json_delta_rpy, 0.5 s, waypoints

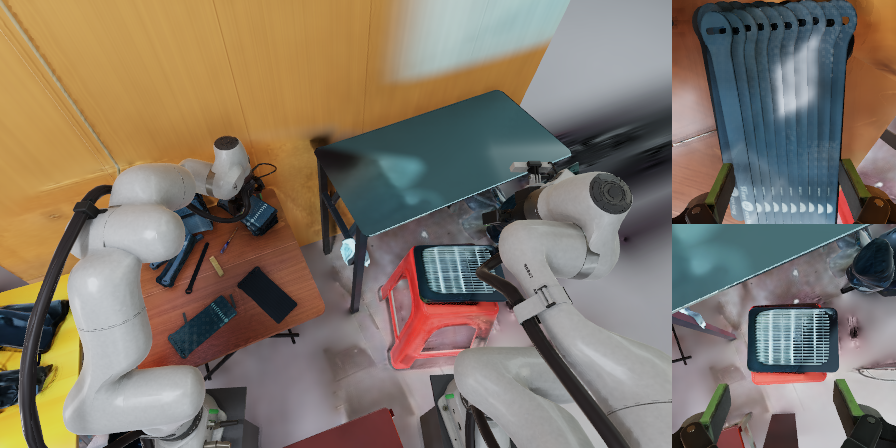R 347 -446 389, 47 2 -88, -1 -100 -2, 91. L 680 264 64, 8 0 -100, 77 -64 6, 91. Camera -152 -7 1140, 57 -3 -82, -6 -100 -1

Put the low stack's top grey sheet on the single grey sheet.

{"left": {"position": {"x": -1.4, "y": 10.1, "z": -2.0}, "rotation": {"roll": 0.0, "pitch": 0.0, "yaw": 1.0}}}
